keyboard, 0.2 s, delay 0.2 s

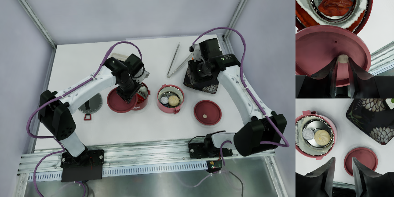R 209 686 454, -15 86 49, 96 2 27, 34. L -107 736 379, 13 98 14, 78 -1 -63, 20. Camera 888, -2 89 46, 100 2 0

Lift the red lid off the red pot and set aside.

L> a22 f40 s24 q1 x20
